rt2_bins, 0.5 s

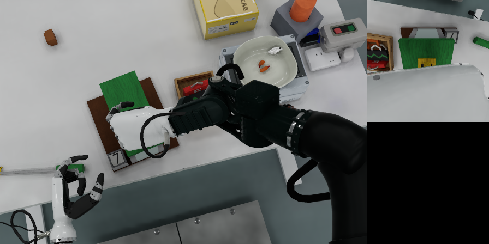R 442 13 193, 18 3 -98, -15 99 0, 10, tips -26 128 157, -33 164 176, -33 125 126, -53 131 115, -72 137 105. L 389 124 157, 44 -85 27, 89 46 0, 44, tips 29 111 194, 30 190 204, 39 130 153, 60 135 147, 81 139 140. Camera 155 -14 1118, 28 -7 -96, -25 -97 0

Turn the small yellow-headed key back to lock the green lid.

0 128 127 127 127 128 55 255 128 128 128 128 128 128 128 128 128 128 128 128 128 128 128 128 128 128 128 128 128 143 128 128 128 128 128 128 128 128 128 128 128 128 128 128 128
